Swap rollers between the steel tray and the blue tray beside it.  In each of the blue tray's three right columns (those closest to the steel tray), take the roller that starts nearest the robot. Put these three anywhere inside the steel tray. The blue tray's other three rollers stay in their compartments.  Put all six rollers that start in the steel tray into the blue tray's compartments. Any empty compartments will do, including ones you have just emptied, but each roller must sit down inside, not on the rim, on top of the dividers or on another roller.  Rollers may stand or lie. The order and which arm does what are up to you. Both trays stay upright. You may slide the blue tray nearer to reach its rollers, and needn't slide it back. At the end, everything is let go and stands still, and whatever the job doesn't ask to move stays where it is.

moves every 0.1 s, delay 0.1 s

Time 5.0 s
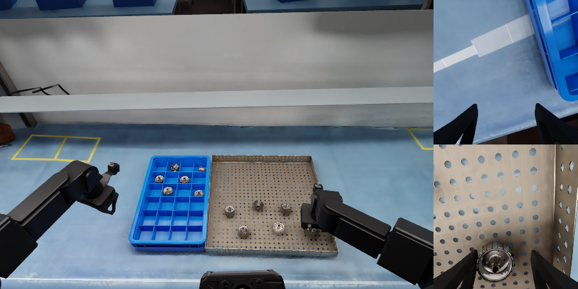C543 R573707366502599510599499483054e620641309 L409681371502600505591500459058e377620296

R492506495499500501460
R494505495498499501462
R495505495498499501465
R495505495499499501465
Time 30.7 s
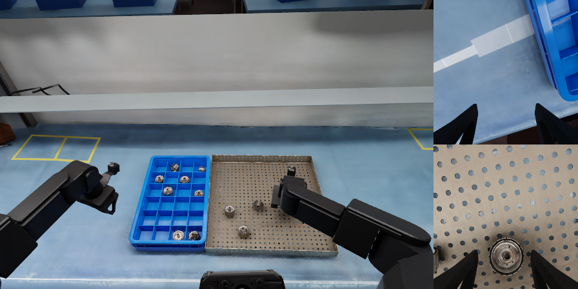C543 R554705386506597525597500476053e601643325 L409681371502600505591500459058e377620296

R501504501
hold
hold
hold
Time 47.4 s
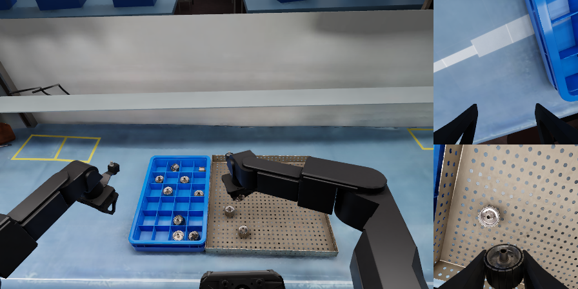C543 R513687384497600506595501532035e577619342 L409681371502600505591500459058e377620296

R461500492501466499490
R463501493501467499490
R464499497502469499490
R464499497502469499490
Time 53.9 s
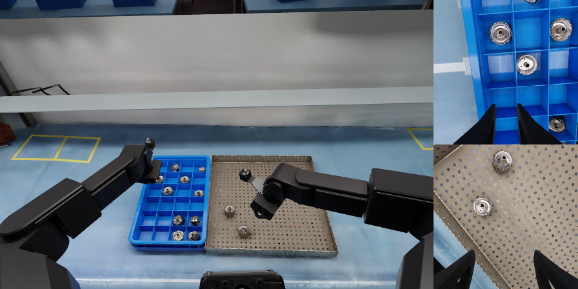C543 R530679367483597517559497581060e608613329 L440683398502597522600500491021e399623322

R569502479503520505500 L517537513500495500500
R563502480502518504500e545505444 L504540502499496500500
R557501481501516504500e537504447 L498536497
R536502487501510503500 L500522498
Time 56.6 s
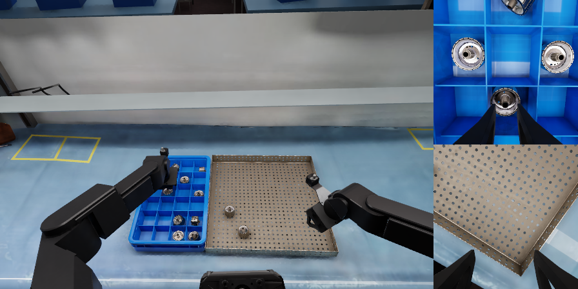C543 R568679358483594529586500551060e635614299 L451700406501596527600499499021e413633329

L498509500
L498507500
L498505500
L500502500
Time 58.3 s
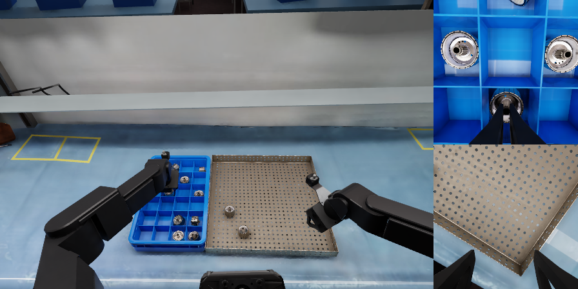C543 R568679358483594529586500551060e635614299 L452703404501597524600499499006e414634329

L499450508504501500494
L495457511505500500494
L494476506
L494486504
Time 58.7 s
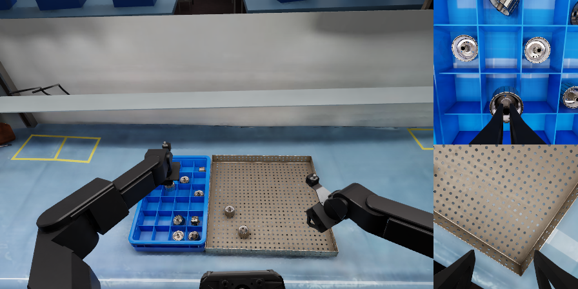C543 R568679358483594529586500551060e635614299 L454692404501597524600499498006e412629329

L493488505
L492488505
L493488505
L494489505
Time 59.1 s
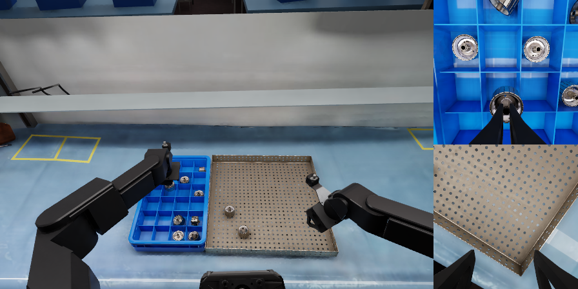C543 R568679358483594529586500551060e635614299 L453691404501597525600499498006e412629329

L498492504
L500496502
hold
hold
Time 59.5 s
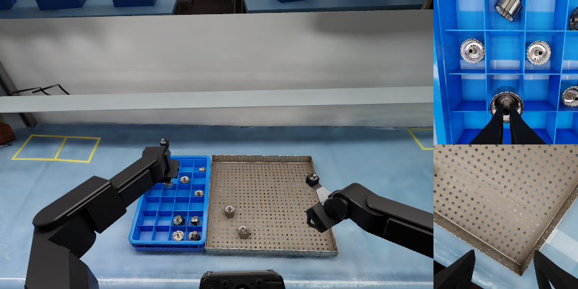C543 R568679358483594529586500551060e635614299 L452689404501597526600500498006e411627329

hold
L504494501500502500494
L509489500500504500494
L531486500501512500494
L551486500501520500494
L569494498500525500494
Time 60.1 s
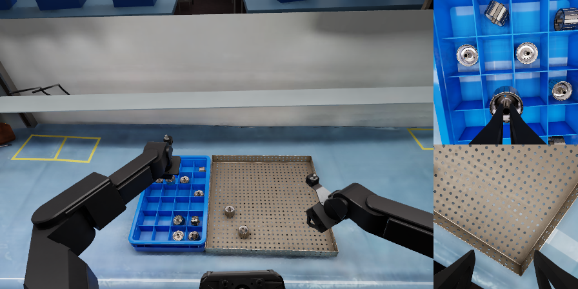C543 R568679358483594529586500551060e635614299 L457684405503596526599500488006e413625331

L582500497499528500494
L578507498499526500494
L567511500499523501494
L545526501500516501494
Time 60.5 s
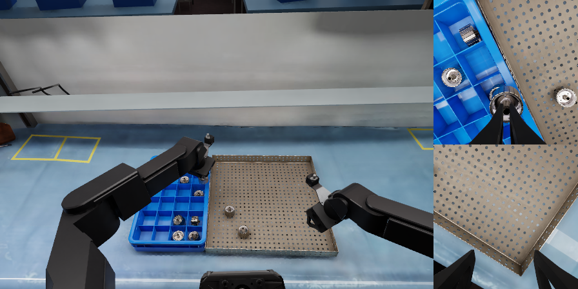C543 R568679358483594529586500551060e635614299 L487683404514596523587499450006e426624337

L531539502500510501494
L512551498498503502494
L502561495496499502494
L500551490495499501494
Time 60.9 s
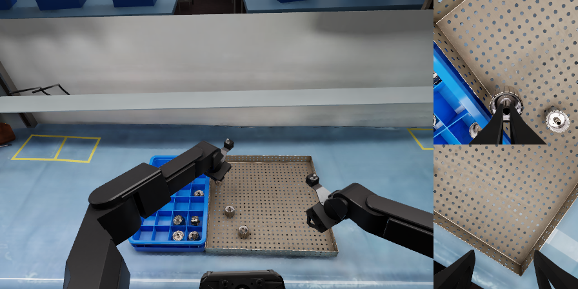C543 R568679358483594529586500551060e635614299 L498693407517595524579501439006e437626340

L500534492496499501494
L503516495
L505511495
L507509494
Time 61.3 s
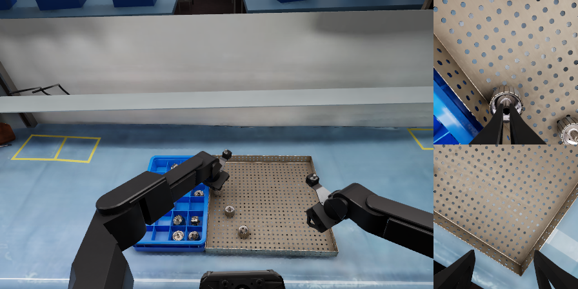C543 R568679358483594529586500551060e635614299 L496702406516596522580500440006e440631339

L507509494
L506509494
L502508495
L499505497
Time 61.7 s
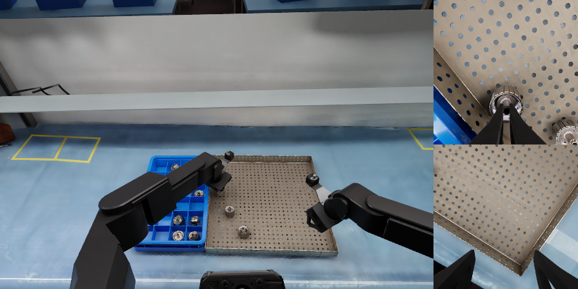C543 R568679358483594529586500551060e635614299 L498703405517596521579500439006e441631339

hold
hold
hold
L499500500500500500514
L499500500500500500514
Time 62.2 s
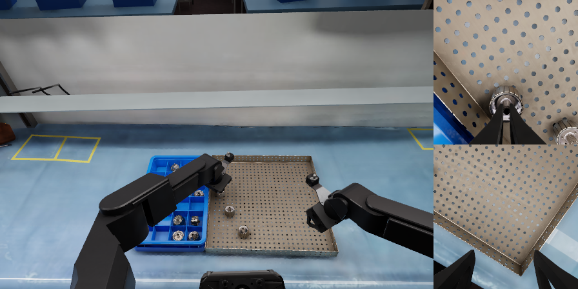C543 R568679358483594529586500551060e635614299 L498704405516597520579499439007e441632339

L499500500500500500512
hold
hold
hold
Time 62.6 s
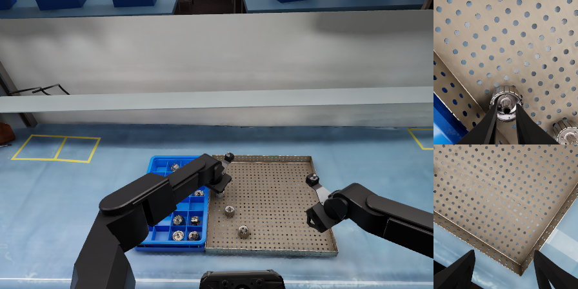C543 R568679358483594529586500551060e635614299 L498704405516597520579499439019e441632339

hold
L500495500
L500490500
L502473500500499500500
L502457500
L506453494500491500535
L511458485498484500535
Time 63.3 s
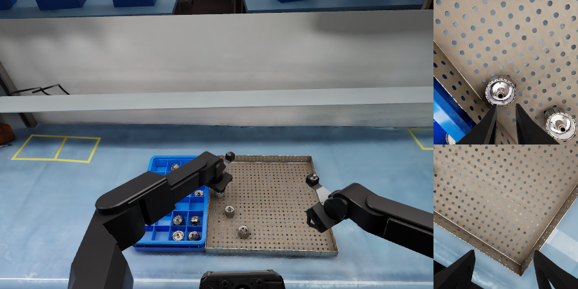C543 R568679358483594529586500551060e635614299 L497698402512598518583501444026e439630339

L523477467494482500521
L527488459492478501500
L527495465494484500500
L529501469495491500500
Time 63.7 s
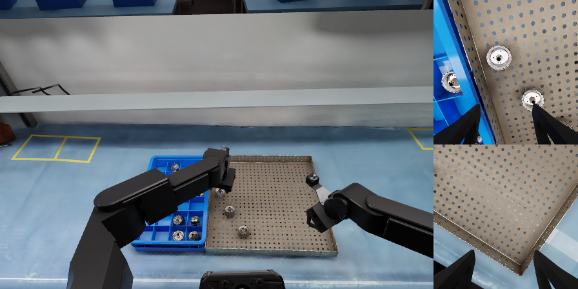C543 R568679358483594529586500551060e635614299 L500690392502599513597501476053e440629340

L514511481496496500500e513498502
L506516493e507497502
L499513500
L501509503
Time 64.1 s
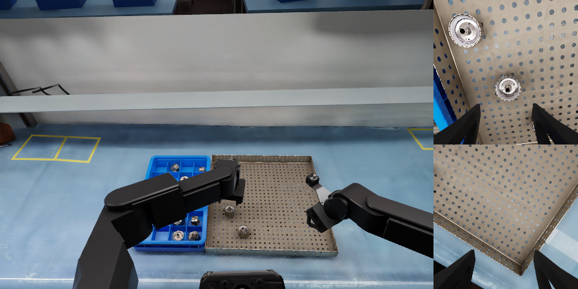C543 R568679358483594529586500551060e635614299 L506695385502600508598499480053e444630340

L501508502
L503508498
L504504498e505496502
L503501499e505494502
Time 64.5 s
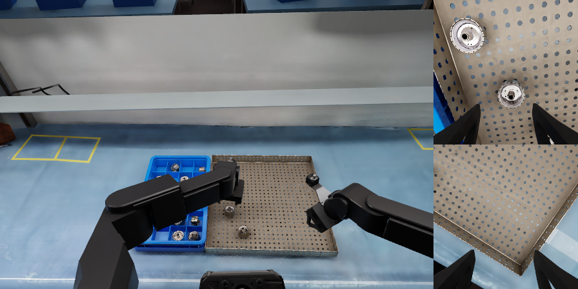C543 R568679358483594529586500551060e635614299 L505697386502600509598500481053e445631340

L502498500
L503492505
L503492505
L503492505
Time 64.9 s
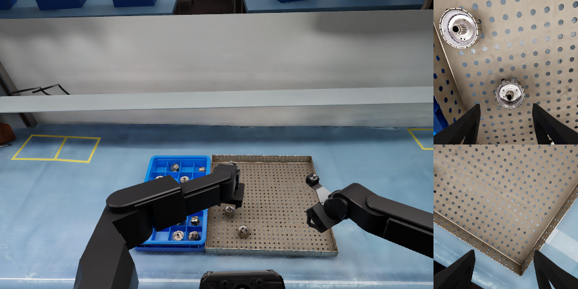C543 R568679358483594529586500551060e635614299 L505699384502600507598499481053e445631340

L502495503
L500498501
hold
hold
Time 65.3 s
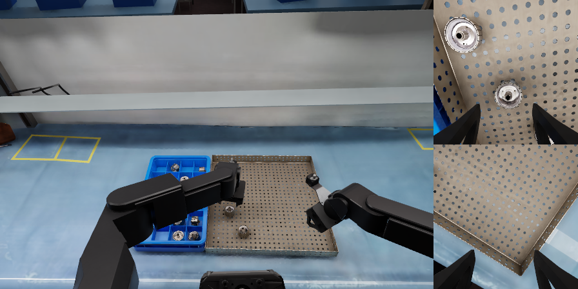C543 R568679358483594529586500551060e635614299 L506698385502600509598500480053e446630341

L501507498
L502514497
L502524495
L502533491
L500532489497499501500
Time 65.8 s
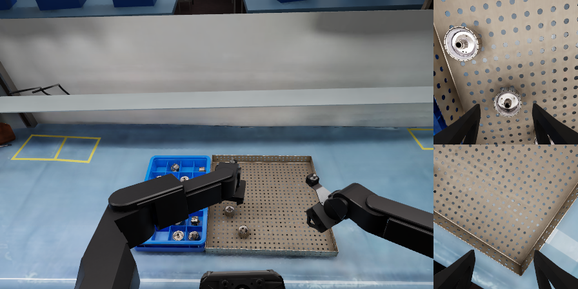C543 R568679358483594529586500551060e635614299 L507700387503599511598499480053e447630340

L499524491497499501500
L499513495
L499509495
L500509494
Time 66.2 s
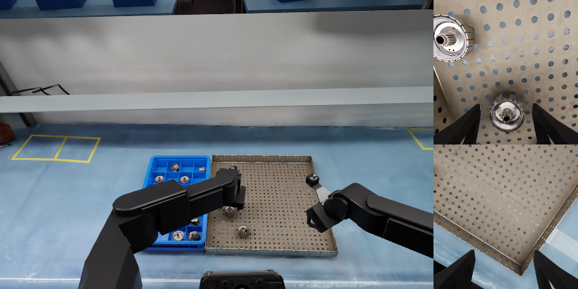C543 R568679358483594529586500551060e635614299 L507705386502600510598500482053e448634340

L500509494
L500509494499501500460
L500509493499501500460
L499508494499500501461
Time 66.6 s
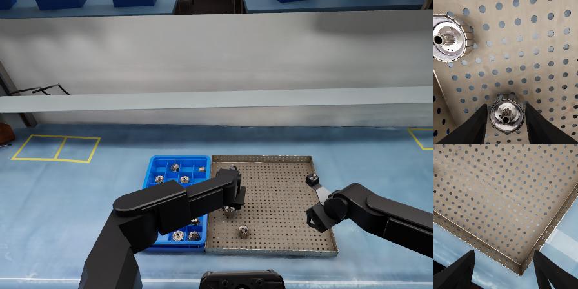C543 R568679358483594529586500551060e635614299 L507706386502599510598499481037e448634339

L499507494499500501466
L499507495499500500466
L499507495498500500466
L499503495
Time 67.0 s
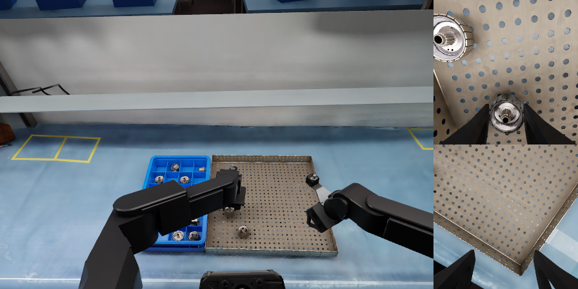C543 R568679358483594529586500551060e635614299 L507706386502599510598500481034e448634339

L499497495
L499483495
L499469498
L500466505
L497466513504501499490
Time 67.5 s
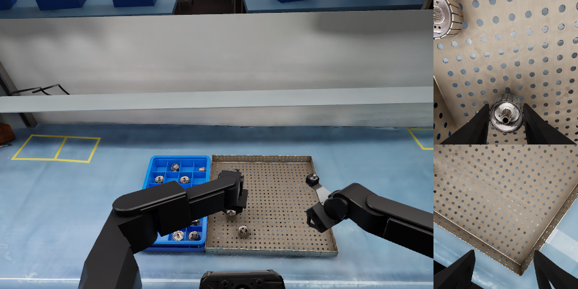C543 R568679358483594529586500551060e635614299 L508703381502600506598500481034e448634340

L495476512503500500490
L495484509e496484504
L496486509e497485504
L495484511504499500490
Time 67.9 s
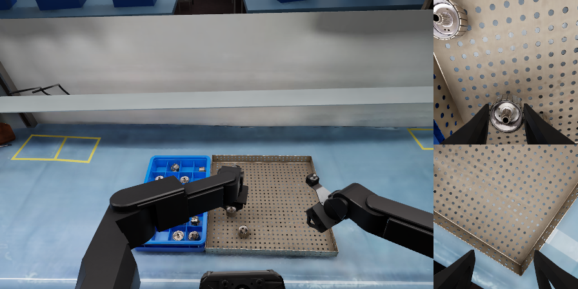C543 R568679358483594529586500551060e635614299 L508700382502600505598499480034e447630340

L496484512504499500490
L497485510
L497488509
L498494505
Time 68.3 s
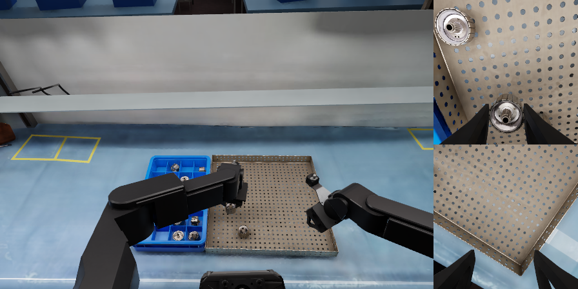C543 R568679358483594529586500551060e635614299 L507697384502600508598500480034e447628341

L498498501
L500499500
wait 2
L499493501500502499490
L497486501500505499490
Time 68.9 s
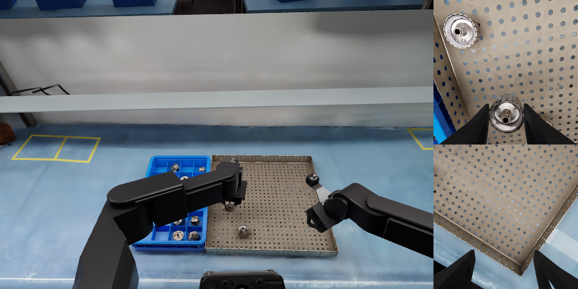C543 R568679358483594529586500551060e635614299 L507696384501600509598500481034e446627341

L489475503500515500490
L483467504500524500490
L475477506501528501490
L472491505501531501490e472475497
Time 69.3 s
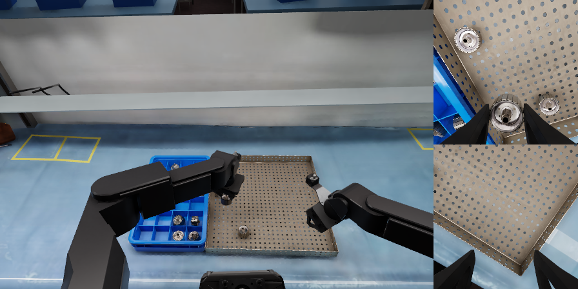C543 R568679358483594529586500551060e635614299 L503686385505600508589499454034e438619341

L472503502500531501490e478481496
L470503505500531502490
L471501509501531502490
L468502513502529502490
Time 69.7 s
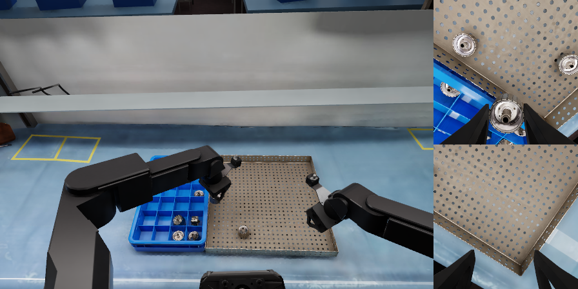C543 R568679358483594529586500551060e635614299 L495684384509599504553498415034e429612340

L468502513501528502490
L467501513501528502490
L472502513501522502490
L477503512501516502490
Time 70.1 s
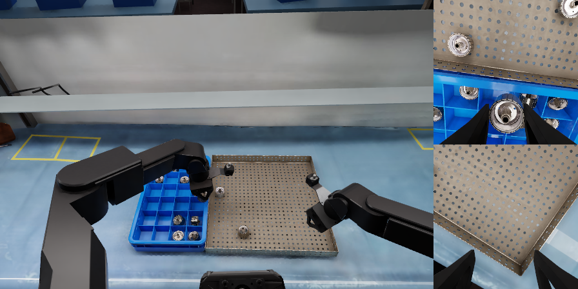C543 R568679358483594529586500551060e635614299 L485685386510599500508499400034e427608339

L487510508501508501490
L495515506
L499520501
L501524498
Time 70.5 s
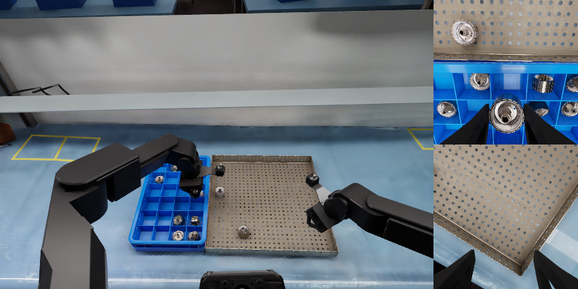C543 R568679358483594529586500551060e635614299 L479686389510599502498502400034e427607339

L504524494497501501490
L505520493497501501490
L505513496e504513500
L503511496e502511500
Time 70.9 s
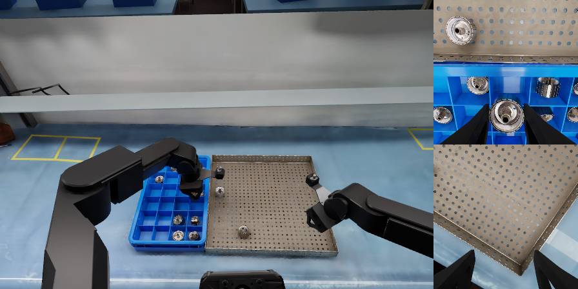C543 R568679358483594529586500551060e635614299 L479690390509600501498502400034e429610340

L505511495
L504509495
L503509496
L504509495
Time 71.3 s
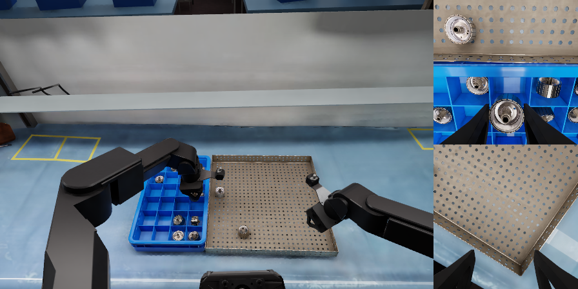C543 R568679358483594529586500551060e635614299 L479690390509600501498502400034e428611340

L503507497
L504504498
L502501500
hold
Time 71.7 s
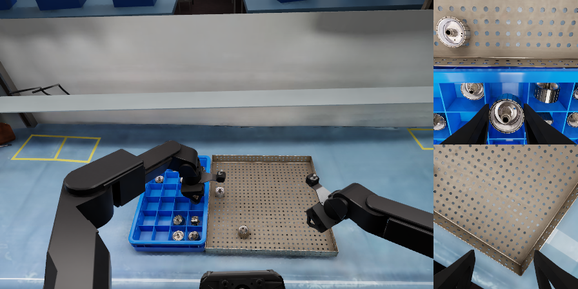C543 R568679358483594529586500551060e635614299 L479692389509600500498500400034e429612340

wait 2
L500505500
L500510500
L501516499
L501519498
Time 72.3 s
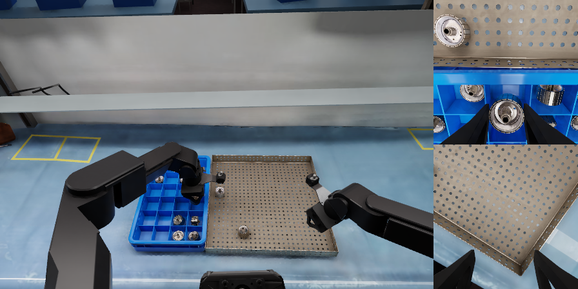C543 R568679358483594529586500551060e635614299 L479694389509600500498501400034e430613340

L501521498
L500521499
L499517499
L499512499
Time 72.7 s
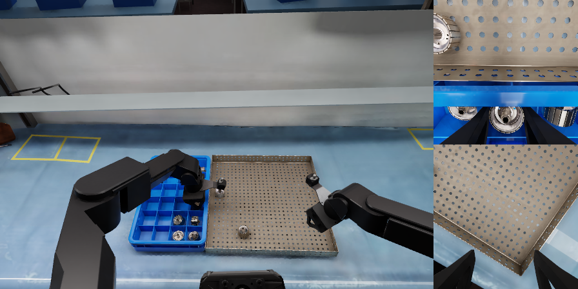C543 R568679358483594529586500551060e635614299 L480703389510600500498501400034e432618340

L499506500
L499503500
L499501499
L498501499
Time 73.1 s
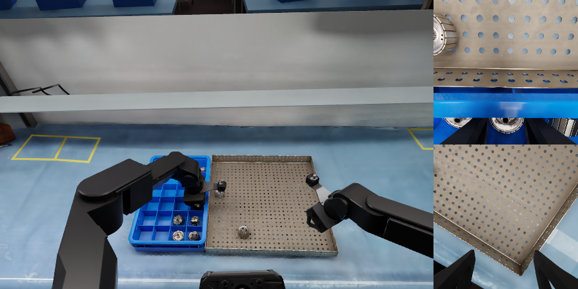C543 R568679358483594529586500551060e635614299 L480705389510600500498500400034e433620340

L499501499
L499501499
L499501499
hold
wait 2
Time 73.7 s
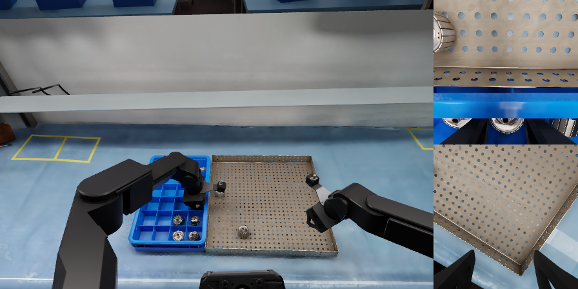C543 R568679358483594529586500551060e635614299 L480705389509600500498500400034e433620340

hold
L500500500500500500514
L500500500500500500506
L500500500500500500505
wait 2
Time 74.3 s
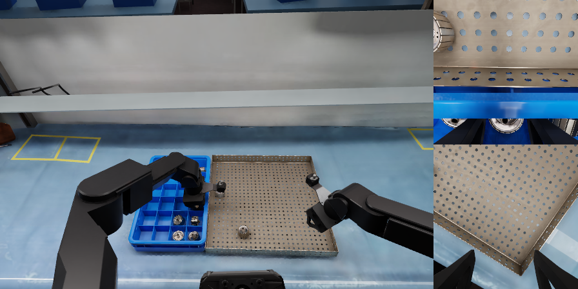C543 R568679358483594529586500551060e635614299 L479705389509600500498500400041e433620340

hold
L501494500
L501488500
L500469501
L500450503501499499500
L499449508503491498483
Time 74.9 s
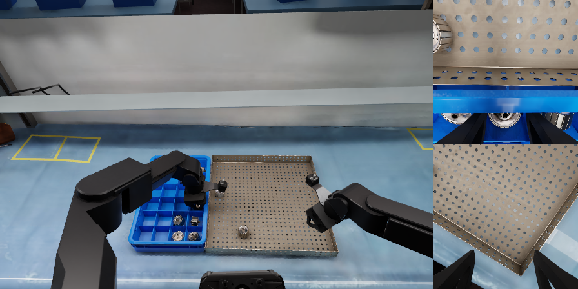C543 R568679358483594529586500551060e635614299 L480703387508600498499498400039e433619340

L496460512504482498483
L494481508502475498492
L496490508502470498500
L498494507502469497500e484512493
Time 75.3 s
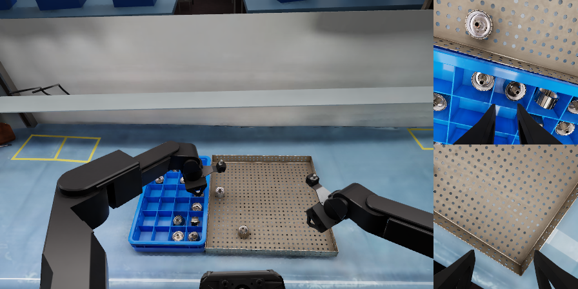C543 R568679358483594529586500551060e635614299 L480688392508600505530502405021e426613339

L499499505501469496500e487516494
L499504502500468496500
L498503503499468497500
L499499505500468496500
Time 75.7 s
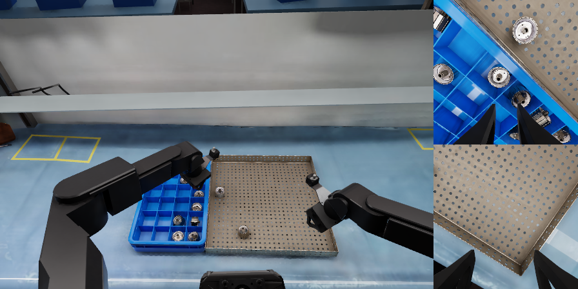C543 R568679358483594529586500551060e635614299 L479687396506599512572504430021e423617337

L501499506501468497500
L505502503500469496500
L511502502500470496500
L509503502500476497500
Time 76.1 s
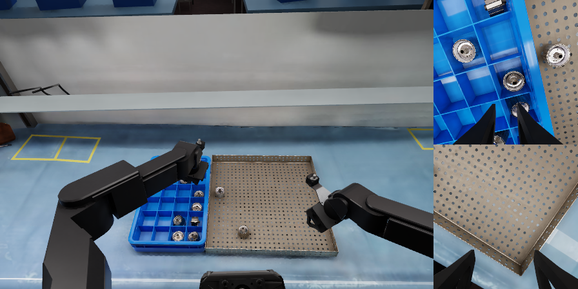C543 R568679358483594529586500551060e635614299 L477687400501599517597503475021e425620338

L506504503500482497500
L501511502499488497500
L498517501499495498500
L498521498498498499500
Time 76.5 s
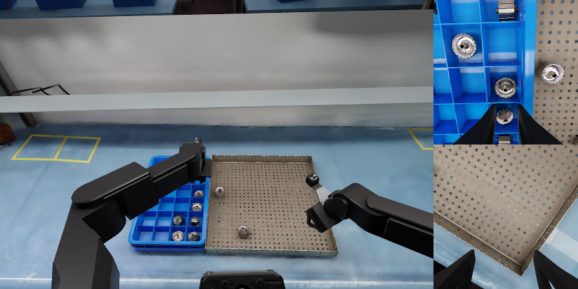C543 R568679358483594529586500551060e635614299 L479688402500598519600501495021e430623339

L499521498
L500514499
L499509499
L499504500
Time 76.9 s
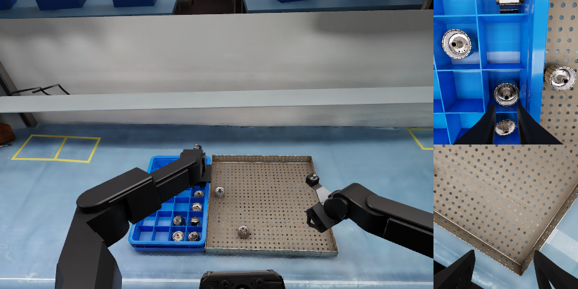C543 R568679358483594529586500551060e635614299 L479694401500598518600501496021e431626338

L500503499
L501502499
L501502499
L500502499
L500502499
L500503499
